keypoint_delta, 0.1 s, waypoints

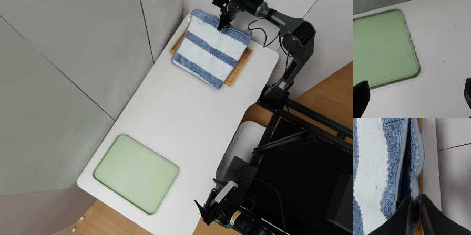R 226 852 733, -7 92 37, 54 -28 79, 9. L 110 832 -59, -59 62 52, 70 7 71, 100. Camera 1088, 0 96 27, 100 0 0

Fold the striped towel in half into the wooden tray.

R509494513506498511496502496 L500500500
